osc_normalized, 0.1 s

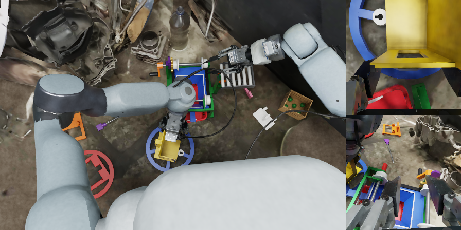R 453 -99 310, 2 84 -54, 95 15 27, 34. L 269 34 93, -24 9 -97, 30 95 2, 68. Camera 104 48 1194, 22 -2 -98, -9 -100 0

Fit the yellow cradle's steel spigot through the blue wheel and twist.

[0.000, 0.000, 0.000, 0.000, 0.000, 0.000, 0.31, 0.005, 0.013, -0.002, -0.001, -0.002, 0.044, 0.47]
